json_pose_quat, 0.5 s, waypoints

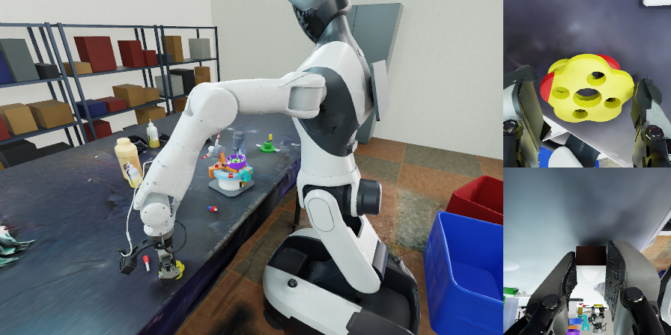R 198 -602 16, 3 46 -89, -100 7 0, 21. L 241 650 18, 0 1 -100, 83 -56 0, 68. Camera -279 985 684, 46 -75 -47, -85 -53 0
{"right": {"position": [0.198, -0.602, 0.016], "rotation": [0.174, -0.663, 0.710, 0.162], "gripper": 0.021}, "left": {"position": [0.241, 0.650, 0.018], "rotation": [0.004, -0.884, -0.468, -0.005], "gripper": 0.068}}

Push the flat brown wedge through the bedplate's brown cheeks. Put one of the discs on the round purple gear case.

{"right": {"position": [0.203, -0.577, 0.055], "rotation": [0.175, -0.662, 0.711, 0.161], "gripper": 0.000}, "left": {"position": [0.244, 0.635, 0.066], "rotation": [0.005, -0.889, -0.457, -0.005], "gripper": 0.026}}
